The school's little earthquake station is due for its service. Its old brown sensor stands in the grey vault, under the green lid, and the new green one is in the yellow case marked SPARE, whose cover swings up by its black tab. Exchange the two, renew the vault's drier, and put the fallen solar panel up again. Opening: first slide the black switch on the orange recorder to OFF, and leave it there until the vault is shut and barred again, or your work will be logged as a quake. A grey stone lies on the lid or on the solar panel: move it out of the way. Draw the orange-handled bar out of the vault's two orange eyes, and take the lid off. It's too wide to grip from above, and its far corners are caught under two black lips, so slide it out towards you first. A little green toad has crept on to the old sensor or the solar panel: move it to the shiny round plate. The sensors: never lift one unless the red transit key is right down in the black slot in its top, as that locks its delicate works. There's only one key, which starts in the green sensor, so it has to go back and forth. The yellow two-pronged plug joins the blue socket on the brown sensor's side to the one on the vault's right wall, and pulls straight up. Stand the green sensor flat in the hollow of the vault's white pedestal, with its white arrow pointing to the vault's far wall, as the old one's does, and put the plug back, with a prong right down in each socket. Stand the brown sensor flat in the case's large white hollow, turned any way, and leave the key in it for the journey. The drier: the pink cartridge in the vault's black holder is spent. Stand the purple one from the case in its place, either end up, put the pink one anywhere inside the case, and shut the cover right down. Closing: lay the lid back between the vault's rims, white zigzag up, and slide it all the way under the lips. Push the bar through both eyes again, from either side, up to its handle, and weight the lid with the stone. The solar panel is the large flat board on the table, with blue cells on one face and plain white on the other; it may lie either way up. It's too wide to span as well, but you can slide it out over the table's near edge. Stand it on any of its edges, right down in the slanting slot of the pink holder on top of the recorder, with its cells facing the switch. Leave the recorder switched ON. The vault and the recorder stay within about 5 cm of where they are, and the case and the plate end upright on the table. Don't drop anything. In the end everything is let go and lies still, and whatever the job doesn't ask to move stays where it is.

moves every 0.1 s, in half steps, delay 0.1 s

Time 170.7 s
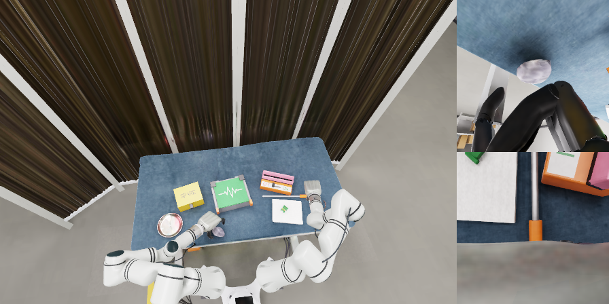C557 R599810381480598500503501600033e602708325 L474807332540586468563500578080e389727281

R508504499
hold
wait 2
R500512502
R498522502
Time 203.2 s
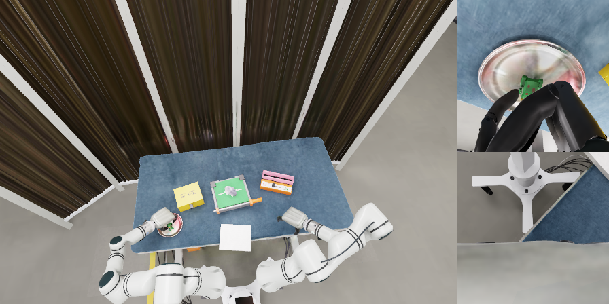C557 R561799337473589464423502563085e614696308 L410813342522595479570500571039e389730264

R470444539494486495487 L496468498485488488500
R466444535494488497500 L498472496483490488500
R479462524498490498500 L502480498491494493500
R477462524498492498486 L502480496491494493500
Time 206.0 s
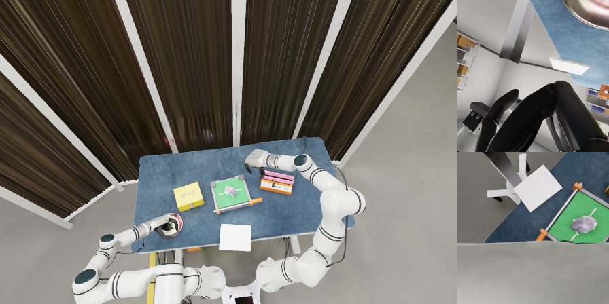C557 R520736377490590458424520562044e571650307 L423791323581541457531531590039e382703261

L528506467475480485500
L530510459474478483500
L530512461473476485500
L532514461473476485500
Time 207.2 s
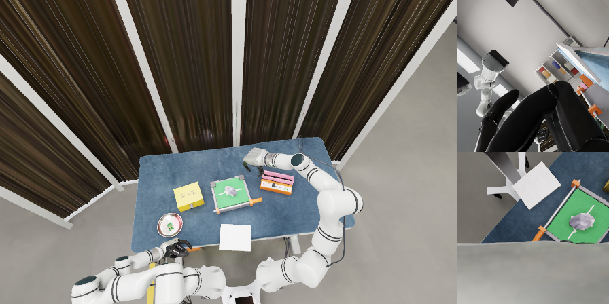C557 R520737378491590458424521562044e570650307 L443799304600496495506571570039e383705257

L541526474473474487500
L543526476473472487500
L542526480473472487500
L544526484473472487500
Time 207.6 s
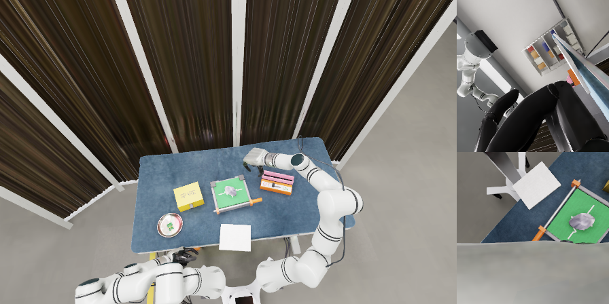C557 R520737378491590458424521562044e570650307 L451805300598488516500583556039e384710256

L546526487473472489500
L547526491475472489500
L545526493475472489500
L544526499473472489500
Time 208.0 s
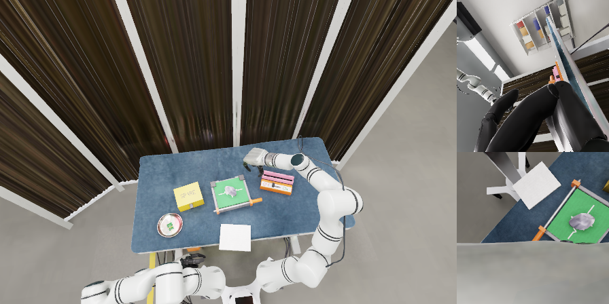C557 R520737378491590458424521562044e570650307 L461811299590487541497593537039e385718255

L546526503473472491500
L547524509475472491500
L547524513475470491500
L541520516477472492500
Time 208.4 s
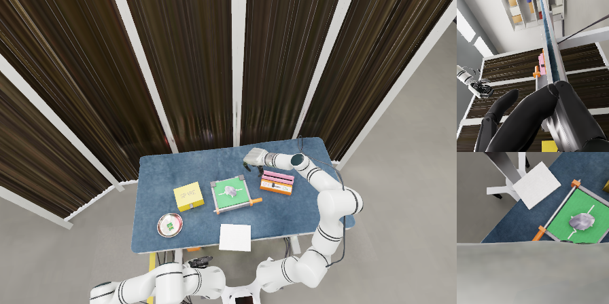C557 R520737378491590458424521562044e570650307 L468815301580491559496598520039e388725255

L532514517481478492500e513534513
L527512515484482494500e510528515
L520506504492494499500
L516504504494494497500
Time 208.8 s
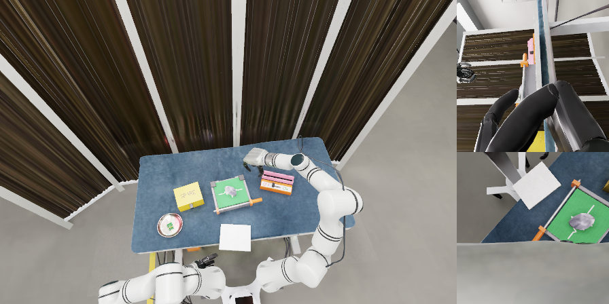C557 R520737378491590458424521562044e570650307 L473818304571495570498600509040e390731256

L513506507492492497500
L515504512492490497500
L513502511492492497500
L513502509492492497500
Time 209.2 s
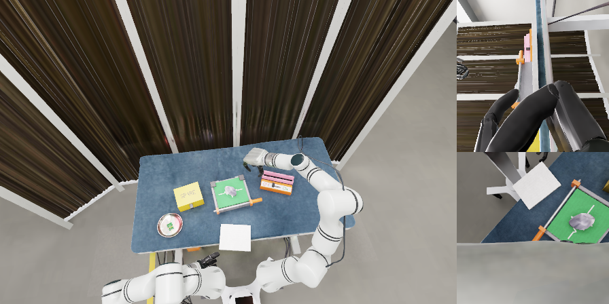C557 R520737378491590458424521562044e570650307 L475819306566498575499600503040e392734258

L513504509494492497500
L514502505494492497500
L508502503
hold
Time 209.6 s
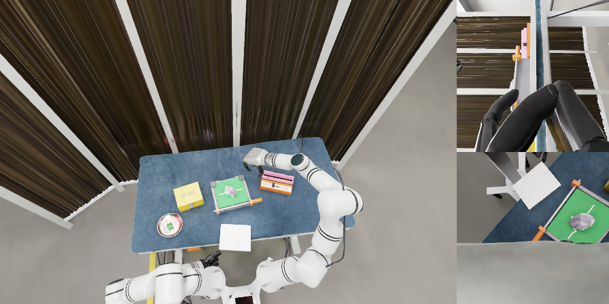C557 R520737378491590458424521562044e570650307 L477820307563500577500600500040e393736258

hold
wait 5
L511500513
L518500524
L516498522
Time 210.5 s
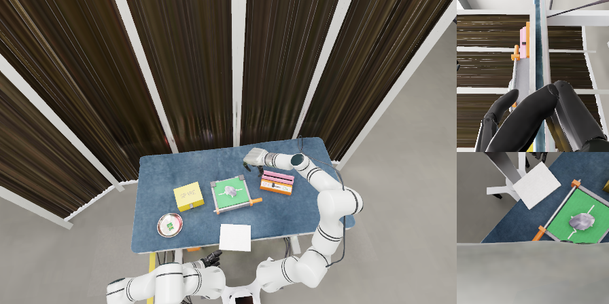C557 R520737378491590458424521562044e570650307 L479819310563500578500600500040e393738260

L510500515
L510502515
L512500515
L511500513
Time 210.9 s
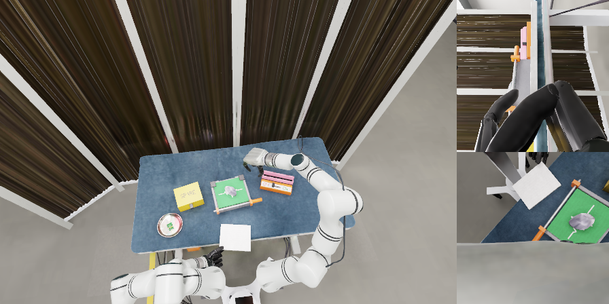C557 R520737378491590458424521562044e570650307 L481819313563500578500600500040e395740263

L507500511
L507502511
L507502511
L507500509
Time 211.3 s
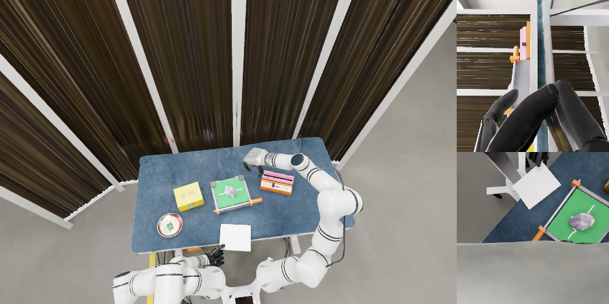C557 R520737378491590458424521562044e570650307 L483819315563500578500600500040e396741265

L504500504502502500460
L500502502500502500460
L500502500500502502489
hold
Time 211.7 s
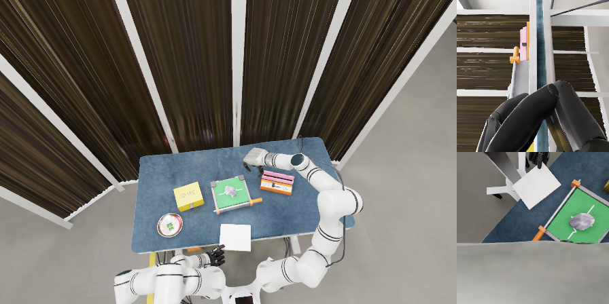C557 R520737378491590458424521562044e570650307 L483819315563500577500600500008e396742266

hold
hold
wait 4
L500486500
L500472500
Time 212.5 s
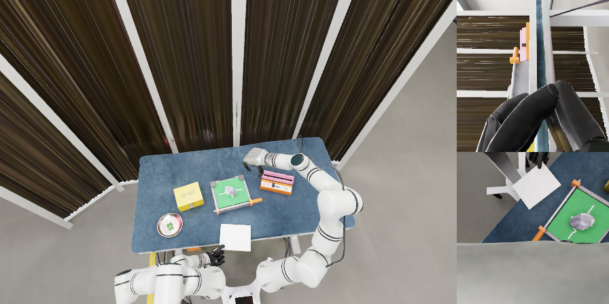C557 R520737378491590458424521562044e570650307 L484818315564500577500600500008e395740266

L497460506493490489497
L495456508484482478497
L495452510479482474497
L495450514479482474497
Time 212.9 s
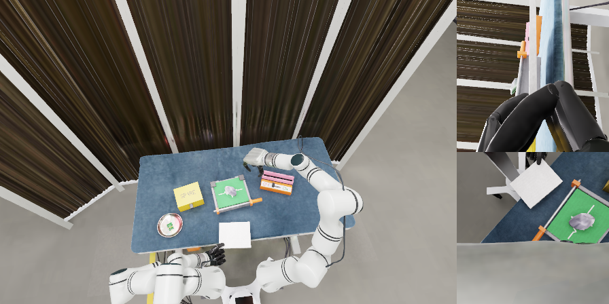C557 R520737378491590458424521562044e570650307 L483810316556501583513599490008e392735269

L494450516478482476497
L494450516476482475497
L494452516474484477497
L494454517472484477497
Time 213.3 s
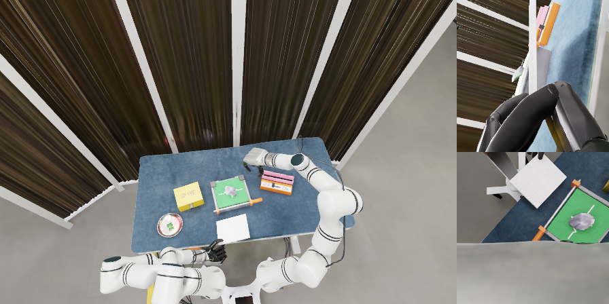C557 R520737378491590458424521562044e570650307 L482800319545507589532592476008e389722282

L496452518472484477497
L494454521474484479497
L496452524474488479497
L498450522476492479497
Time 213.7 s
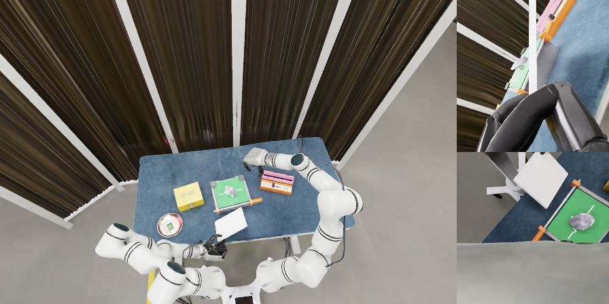C557 R520737378491590458424521562044e570650307 L481790323534524591552575460008e396702305

L502448522476494479497
L502452522474492479497
L502450522474494481497
L502452522472494481497
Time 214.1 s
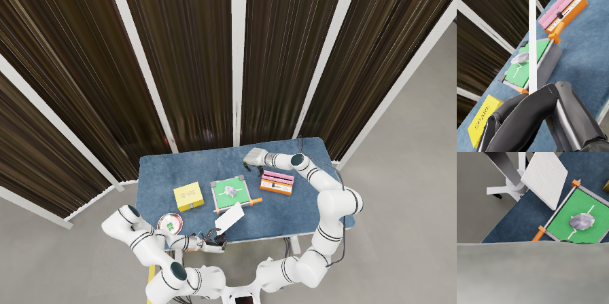C557 R520737378491590458424521562044e570650307 L481782327532537587564559451008e404693313

L503452526474494481497
L503452526472496481497
L505454527470496481497
L507454527472498483497
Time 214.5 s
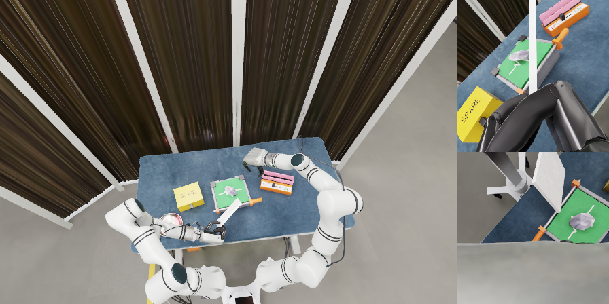C557 R520737378491590458424521562044e570650307 L481773333534553578574537443008e410687316

L509456529470498483497
L511456531470498483497
R481512492 L515462530468500483497
R461526484 L517464532468502483497
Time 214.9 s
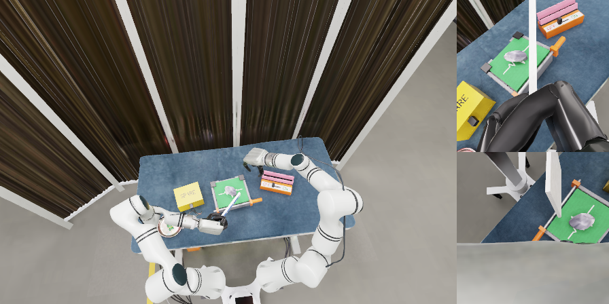C557 R518738377491591459425521562044e569650308 L483765340540568561578510438008e414686319

R450532477 L521470532471502485497
R456530479 L521474528475502487497
R465526484 L518480522481502488497
R481516490 L513488513491502493497
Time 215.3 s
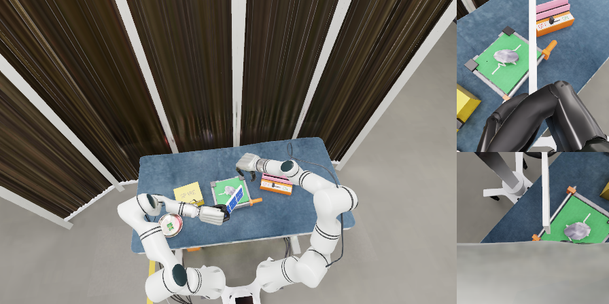C557 R510744373491591459424521562044e567651310 L486761345546574549578493437008e417690322

R485512492 L511494509490502495497
R483512494 L511494511488502495497
R481512490 L513492513491502493497
R485510492 L511492511493502493497
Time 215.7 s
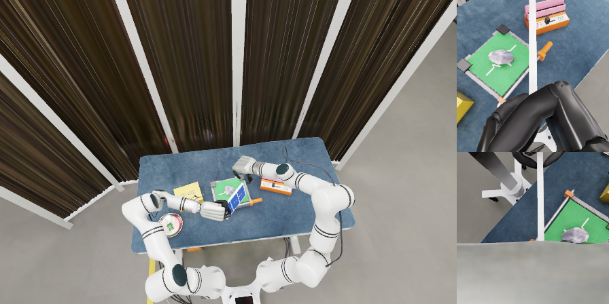C557 R507746372491591459424521562044e566652311 L488761347548577542577486437008e419693323

R486508495 L509494507494500495497
R488508495 L509496507492500495497
R488510495 L509496509492500495497
R488510495 L509494509494500495497
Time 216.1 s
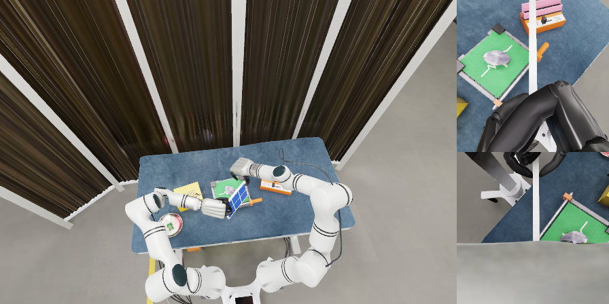C557 R505747371491591459424521562044e566653313 L489760349550578539576482438008e420696324

R492506495 L504496504
R496502498 L502496502
hold
hold
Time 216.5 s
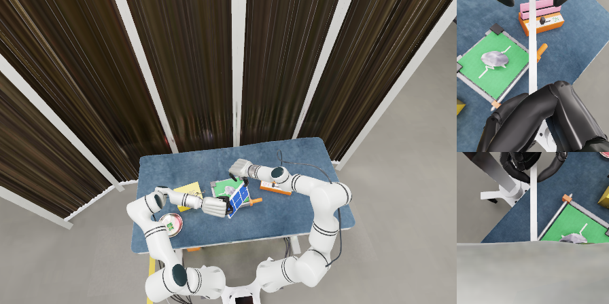C557 R504748371491590458424521562044e567654314 L490760349551577538576480438008e420697324

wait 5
R497518492
R493532485
R496528481
R497522488
R497522490
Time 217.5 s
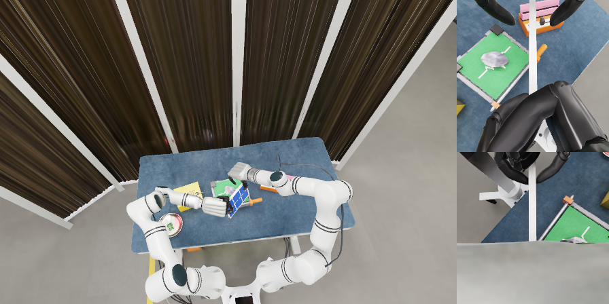C557 R503753369491591459424521562044e570657318 L490760349551577538576480438008e420697324

R499522488
R499518490
R499516492
R499510494
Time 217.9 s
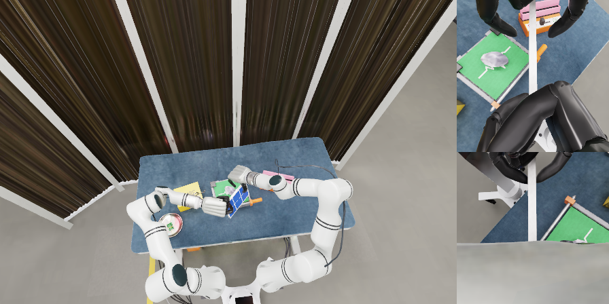C557 R503757367491591459424521562044e573661321 L490760349551577538576480438008e420697324

R499508494
R499510494
R499514492500498502500
R499510494
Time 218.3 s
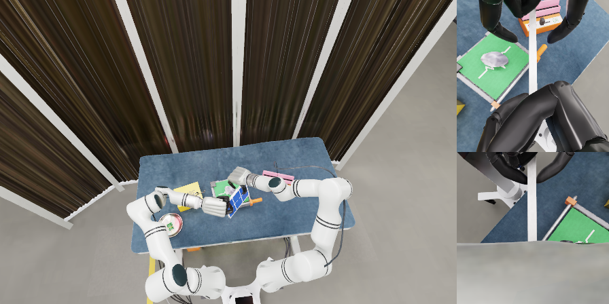C557 R502759366491591459424520562044e574663322 L490760349551577538576480438008e420697324

R500506498498500500460
R500500500500500500460
R500500500500500500491
hold
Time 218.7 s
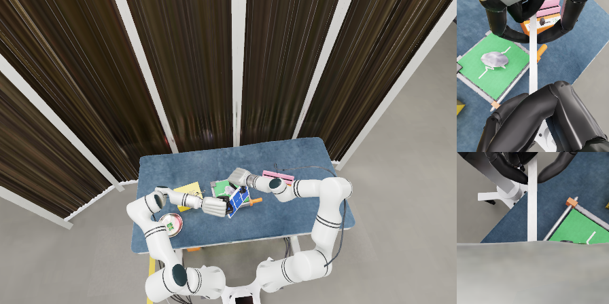C557 R502759365490590458424520561008e575664323 L490760349551577538576480438008e420697324

hold
hold
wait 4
L500500500498500500531
L500500500498500500531
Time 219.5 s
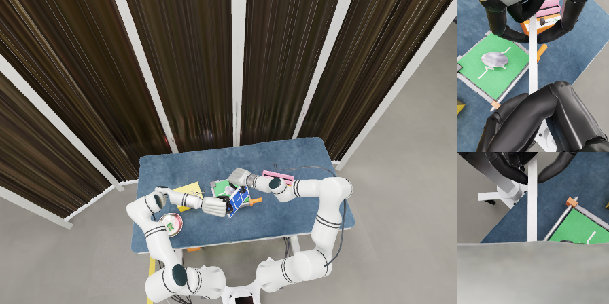C557 R502759365490590458424520561008e575664323 L490760349551578537576480438020e420697324

L500500500500500500518
L500500502500500500505
hold
hold
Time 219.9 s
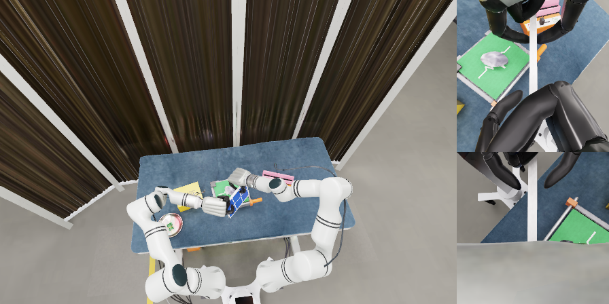C557 R502759365490590458424520561008e575664323 L490760350551578537576480438028e420696324

hold
L491486493
L481472486
L470458481
L464454478
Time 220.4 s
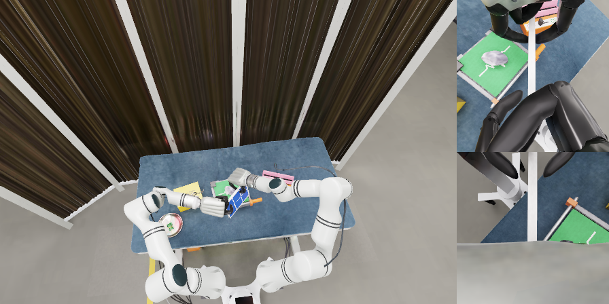C557 R502759365490590458424520561008e575664323 L487754347552577537576479438028e418693323

L477472488
L490492497
hold
hold
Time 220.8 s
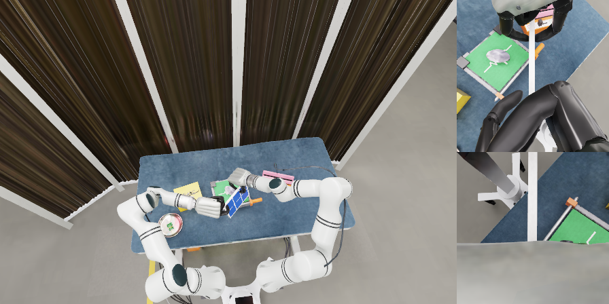C557 R502759365490590458424520561008e575664323 L484751345552577537576479438028e416688321

hold
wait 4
R524502517498510500496 L480496502
R547506533498522500496 L460490502
R562510545498530498496 L454496501494490501500
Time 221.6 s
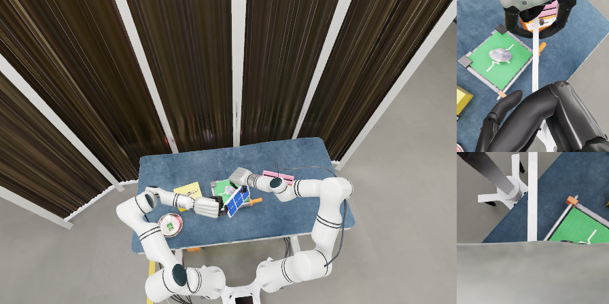C557 R508760369487590458430521568008e577664323 L479750345551578537576479439028e414687319

R562512543498530500496 L456504499488480503500
R551510535498524500496 L466506500488480503500
R551512535498524500496 L468510501488478501500
R554512538498526500496 L464514500486474501500
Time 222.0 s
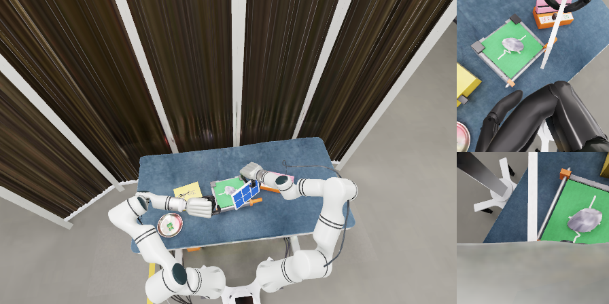C557 R517762376480589459442522578008e579665323 L473751345545581537584476451028e410686316

R551512535498524500496 L466512500488478501500
R549514533498524500496 L468512503488478499500
R555518536496528500496 L466514502484474498500
R551516531496524498496 L468514501486478499500
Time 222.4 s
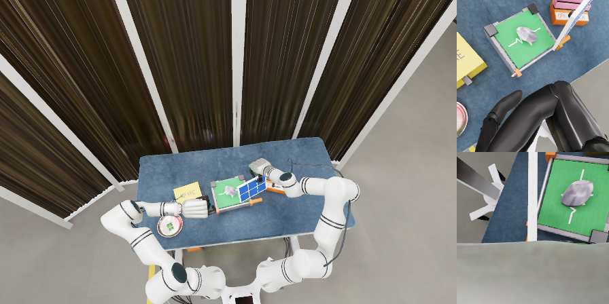C557 R528765383473589462457524587008e581667323 L466754345539585535590472468028e406685312

R549516533498522500496 L468512501486478499505
R552516538498526500496 L464514500484474496505
R551516531496524498496 L468514501488478497500
R547516531496524500496 L468514501486478497506
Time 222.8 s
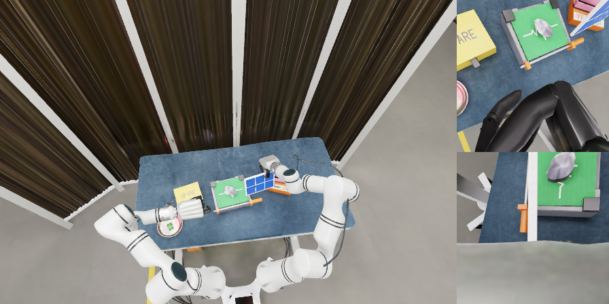C557 R538767390467588466473526593008e581669325 L459757344535588533593468485030e402685309

R550518537498526500496 L464514500484474494506
R549516533498522500496 L468514501488476495500
R549516531496524500496 L468514499488478495505
R553518536496526500496 L464516500484474494505
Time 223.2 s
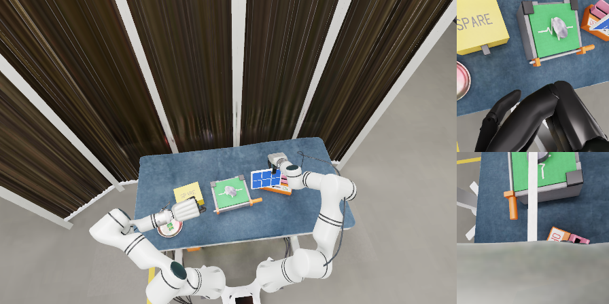C557 R548770397461587470489528595008e580671327 L453760344534589530593464504034e398687305

R547516533498522500496 L468514501486478495500
R547516533498524500496 L468514501489478493506
R555520536496528500496 L464516498487474491506
R549518531498524498496 L470514497489478491500
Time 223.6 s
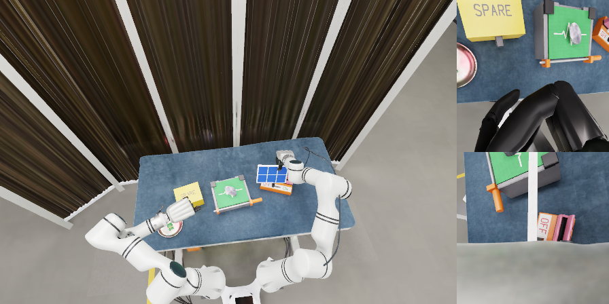C557 R558773405457587476506530595008e578675330 L446763344533590527589461523037e395689302

R547520531498524500496 L472514499489478491505
R551524535496526500496 L468516499487474489505
R547522531498524500496 L472516499489478489500e482516476
R523512514500512500496 L466516498489476487506
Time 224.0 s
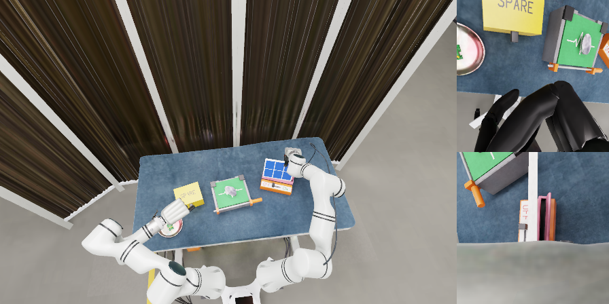C557 R568777411454587483522530593008e576679333 L440766343535590525581458540039e392692298

R506506503 L458518500488470485506
L454522499486466482506
L456522499488466481505
L456522499490466479505
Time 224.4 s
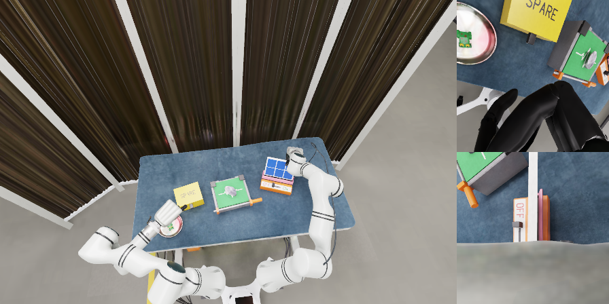C557 R568777412454587483524530592008e576681334 L429771343540588526562453563043e388698292

L454520499490466479500
L452522499492466479500
L454520499494466479500e486532460
L454522497494466479500e488534459
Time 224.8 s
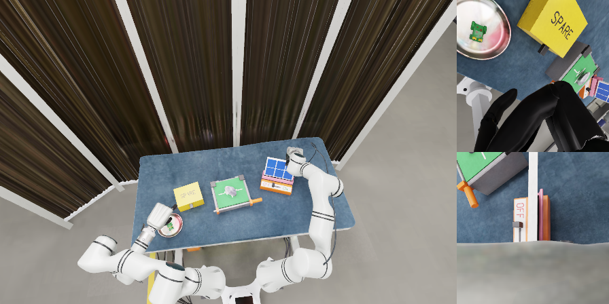C557 R568778412454587483524531592008e576681334 L421774342545584530541450577044e386703287

L454522499494466477500
L472514499497480486500
L476512502499482488500
L472512501499478486500
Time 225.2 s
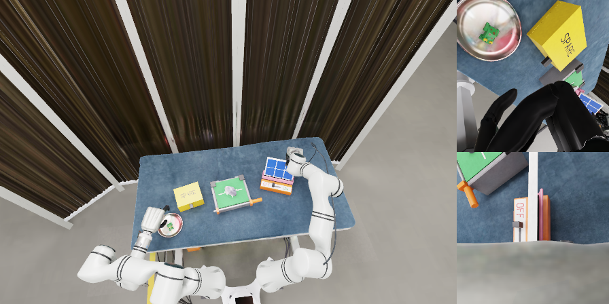C557 R568778412454587483524531592008e576681334 L413778342549579537518449584044e384709281

L472514499499478486500
L484506500501488492500
L486506503501492494500
L486506503501490492500
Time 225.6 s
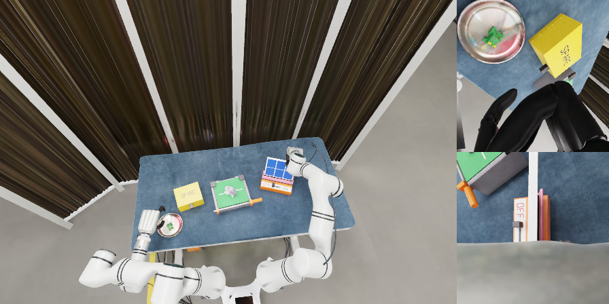C557 R568778412454587483524531592008e576681334 L410780342551576541509449586044e384712279

L486506501501488492500
L486504501501490492500
L486504501501490492500
L486506501501490492500
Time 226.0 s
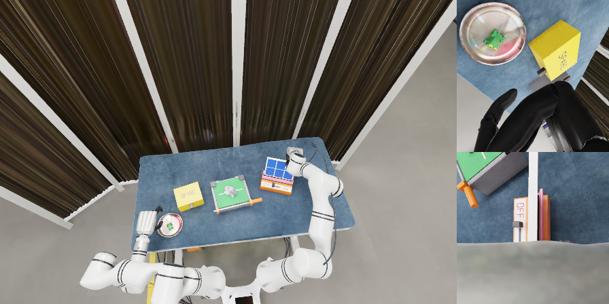C557 R568778412454587483524531592008e576681334 L407781341551573544499449586044e384714277

L490506501501490494500
L494502501502494498500e499508486
Le499504488
hold
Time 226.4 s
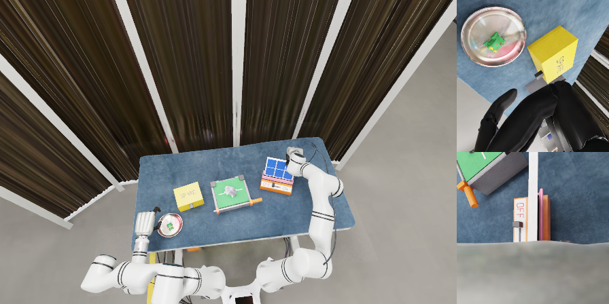C557 R568778412454587483524531592008e576681334 L405782341551572547495448585044e384715275

hold
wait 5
R502502504
R503506508498498502496
R501506510
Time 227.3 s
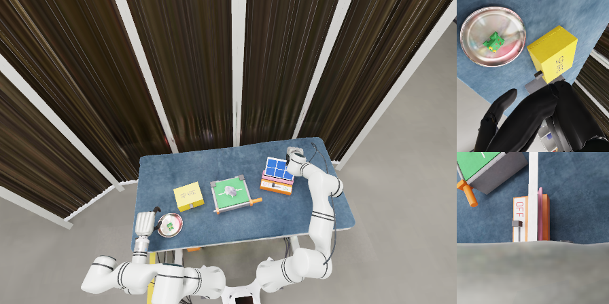C557 R569778412455587481523532592008e576682335 L405782342551572547495448585044e384715275

R499506512
R497508506
R496512500
R496514496
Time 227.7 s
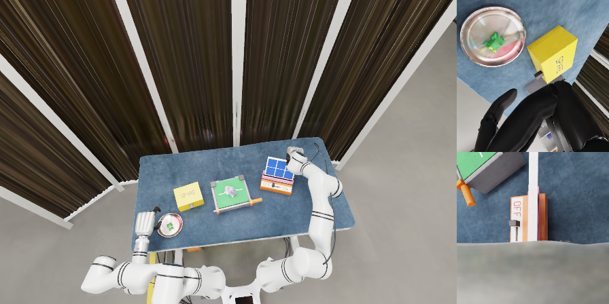C557 R569780413453586482523532592008e577684335 L405782342551572547495448585044e384715275

R497514494
R497514494
R494514495
R496510498
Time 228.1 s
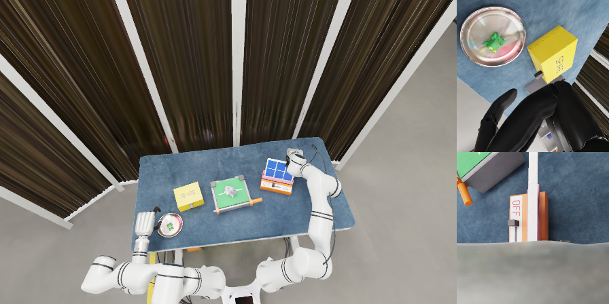C557 R569783412453586482523532592008e576685336 L405782342551572547495448585044e384715275

R496510498
R496512496
R496512496
R498508496
